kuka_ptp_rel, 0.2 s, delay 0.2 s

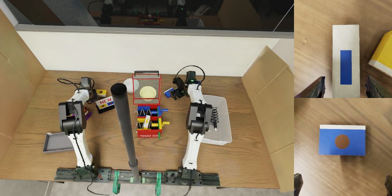R joints -4 130 108 -44 -19 -38, 536 -241 79, 39 30 -87, 60 -80 -1, 92. L joints 10 122 86 -26 -8 -16, 493 365 41, 42 23 -88, 48 -88 0, 45. Camera -112 -36 1008, 54 0 -84, 3 -100 2

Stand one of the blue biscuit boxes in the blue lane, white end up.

R: GRIP(92.5)
L: PTP_REL {A1 0.02, A2 0.05, A3 0.02, A4 0.02, A5 0.00, A6 0.01}
L: GRIP(45.3)
